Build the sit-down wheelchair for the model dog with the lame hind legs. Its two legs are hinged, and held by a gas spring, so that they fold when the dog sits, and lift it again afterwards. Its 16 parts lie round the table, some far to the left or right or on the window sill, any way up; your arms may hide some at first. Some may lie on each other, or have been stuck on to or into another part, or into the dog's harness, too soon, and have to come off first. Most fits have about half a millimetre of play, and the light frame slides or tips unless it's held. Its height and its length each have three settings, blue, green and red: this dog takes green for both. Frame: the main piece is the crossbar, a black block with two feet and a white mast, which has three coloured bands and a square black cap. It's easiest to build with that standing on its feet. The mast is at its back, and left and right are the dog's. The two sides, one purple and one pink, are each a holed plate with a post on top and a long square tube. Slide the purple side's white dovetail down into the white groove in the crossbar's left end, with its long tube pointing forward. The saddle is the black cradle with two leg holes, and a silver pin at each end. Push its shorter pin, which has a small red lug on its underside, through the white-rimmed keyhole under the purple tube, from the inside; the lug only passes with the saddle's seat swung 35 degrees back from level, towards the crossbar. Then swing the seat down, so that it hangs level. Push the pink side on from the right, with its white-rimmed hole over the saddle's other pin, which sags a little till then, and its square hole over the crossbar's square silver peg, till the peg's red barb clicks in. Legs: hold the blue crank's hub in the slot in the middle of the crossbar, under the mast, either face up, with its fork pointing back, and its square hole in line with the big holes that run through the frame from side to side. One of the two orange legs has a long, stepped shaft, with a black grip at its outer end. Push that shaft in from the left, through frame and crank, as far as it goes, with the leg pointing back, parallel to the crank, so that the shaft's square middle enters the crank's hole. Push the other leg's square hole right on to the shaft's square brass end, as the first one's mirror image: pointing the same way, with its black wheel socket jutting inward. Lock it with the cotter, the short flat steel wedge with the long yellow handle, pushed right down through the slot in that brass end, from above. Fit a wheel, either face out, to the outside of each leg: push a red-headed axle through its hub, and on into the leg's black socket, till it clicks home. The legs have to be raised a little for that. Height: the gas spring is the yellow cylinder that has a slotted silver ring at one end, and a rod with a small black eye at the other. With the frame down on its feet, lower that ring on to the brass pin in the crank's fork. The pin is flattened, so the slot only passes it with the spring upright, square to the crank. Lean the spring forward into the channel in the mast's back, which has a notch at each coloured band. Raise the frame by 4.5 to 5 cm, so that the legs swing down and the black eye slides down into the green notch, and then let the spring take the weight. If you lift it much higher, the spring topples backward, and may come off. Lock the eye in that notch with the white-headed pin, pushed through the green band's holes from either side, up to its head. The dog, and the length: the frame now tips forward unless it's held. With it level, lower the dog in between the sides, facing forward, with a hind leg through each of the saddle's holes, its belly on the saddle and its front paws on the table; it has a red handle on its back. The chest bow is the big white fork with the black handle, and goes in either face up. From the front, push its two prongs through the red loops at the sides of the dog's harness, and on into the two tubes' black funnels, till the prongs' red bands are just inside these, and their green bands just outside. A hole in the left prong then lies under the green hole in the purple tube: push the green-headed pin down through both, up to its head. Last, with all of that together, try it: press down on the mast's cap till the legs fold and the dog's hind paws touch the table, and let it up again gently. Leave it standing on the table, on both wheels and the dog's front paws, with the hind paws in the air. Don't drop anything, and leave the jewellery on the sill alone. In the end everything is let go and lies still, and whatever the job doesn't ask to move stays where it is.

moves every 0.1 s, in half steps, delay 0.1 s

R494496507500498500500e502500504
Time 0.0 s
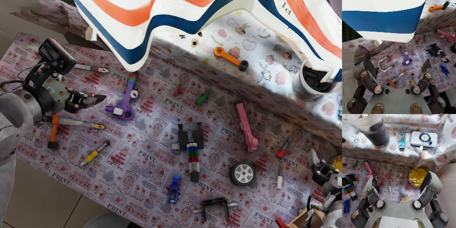C576 R595707274525559577595501469121e550700160 L455699318554558561574502433121e408688206

R476486525504492500500e507500512
R450472551510482502500e514502524
R423458571512472504500e522500538
R399440585514466503500e528500553
R373428591516458502500e535496563
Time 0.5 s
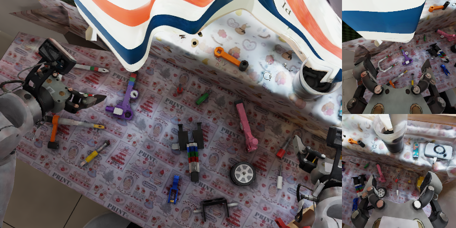C576 R583700285512554583598505483121e553700166 L455699318554558561574502433121e408688206

R349418591518450501500e541490572
R334414580516446498500e546484580
R319416564515442494500e550476585
R310424544512438488500e552466589
R311440520508436484500e555456590
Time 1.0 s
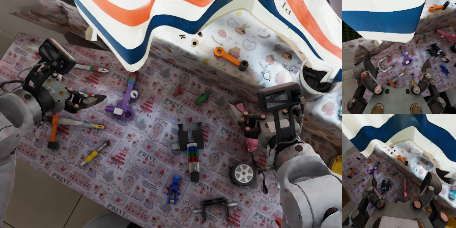C576 R535679305466542584593503537121e565695186 L455699318554558561574502433121e408688206

R321460496504436479500e555446590
R339484476502438473500e555436586
R363510461498442468500e553426582
R392536454492448464500e551418576
R427558450488454462500e548410569
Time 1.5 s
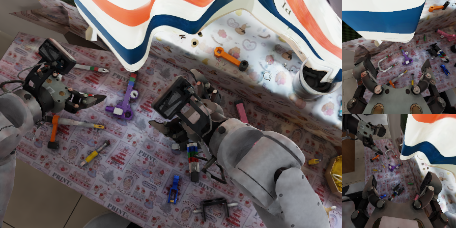C576 R494678297436554555559489580121e577679207 L455699318554558561574502433121e408688206

R465574452487460458500e544406560
R502582458484468457500e540402550
R531582465482476456500e535400544
R559576476482484457500e532402535
R580568484483490459500e527404523
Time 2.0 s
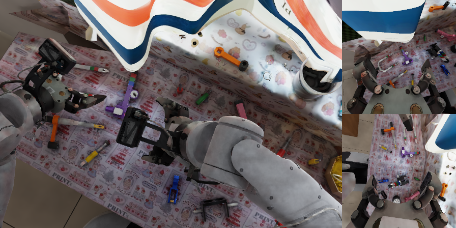C576 R491696285446580528531488594121e586659219 L455699318554558561574502433121e408688206

R594558491485496463500e524410516
R601544497486500467500e519418509
R598532501488504470500e515426505
R590520504490506476500e510436502
R577512503492504480500e508450499
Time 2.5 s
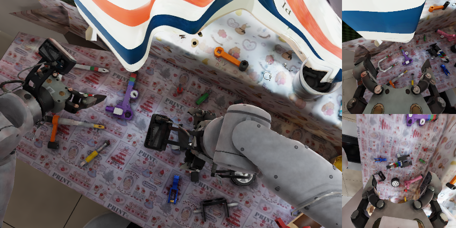C576 R515709282472595513526494596121e591638222 L455699318554558561574502433121e408688206

R559506506496504484500e506464498
R535502505499504492500e504478498
R516500502e502490499
R507500501
hold
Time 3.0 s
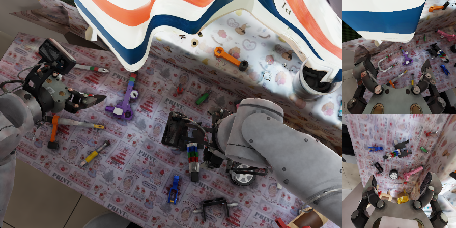C576 R523710282479597511527495596121e592632222 L455699318554558561574502433121e407688206

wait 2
Le472488501
Le447474502
L501504497e434466503
L500504496e435462505
L500504496e438460508
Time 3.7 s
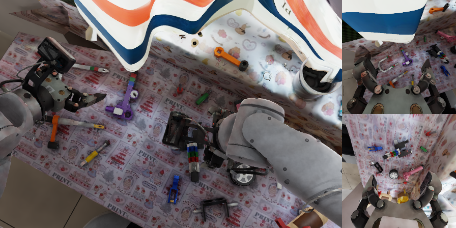C576 R523710282479597512528494596121e592632222 L455698318554557562575502434121e399683206

L500504496e442458511
L500504496e448460511
L500504496
L501504497
hold
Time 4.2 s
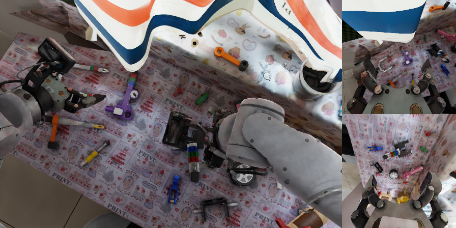C576 R523710282479597512528494596121e592632222 L454699318554558561574502433121e387675208

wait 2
R493514494502484495500
R489530489506470489500
R482538483508464488500
R481540480506464489500
R481540480506464489500
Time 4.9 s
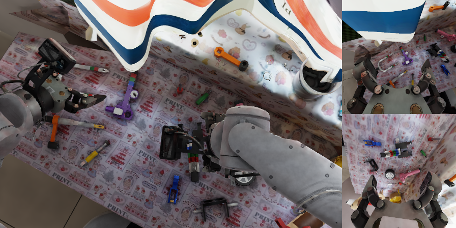C576 R521716280485598513504487599121e590633224 L455699318554558561574502433121e387675208

R482538482506464489500
R481538480504464490500
R481536480503464492500
R480534478501462493492
R481534480501462493492
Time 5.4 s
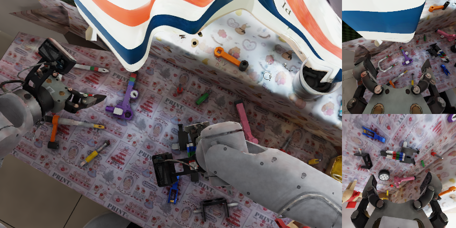C576 R517725277489598514470483594118e586635227 L455699318554558561574502433121e387675208

R481532480500464494484
R481530480495464493488e475490519
R484524483496468495482e472478520 L520514481507500495500
R490516491498472494488 L539528464512500488500
R492516492498474494493 L548538450510502487500
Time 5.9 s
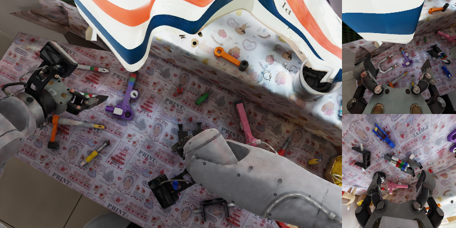C576 R513731272489599509444487582096e581635230 L457700316555554564575503433121e389676206

R490516491497474497488e473478518 L551542466508502488471
R488518486495474498488e467468520 L557544481508502488471
R493514494498474494493 L556548488508500488482
R492514492498476494487 L558546493508500488468
R489516489498476496488e464476517 L559548495509500490470
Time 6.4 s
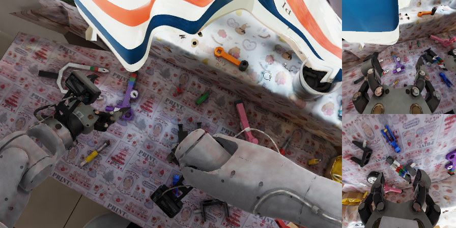C576 R511735269491600503425491566077e575630234 L472712311561540569574502433081e398679197

R488518486497474497493e456468520 L559546497509500490482
R495514493497472493488 L558548500509502490468
R491514495498474494489 L558548504509502490470
R490516491497476497493e452476515 L556548505507500491482
R489518489497476497487e446470516 L554550510507500491500
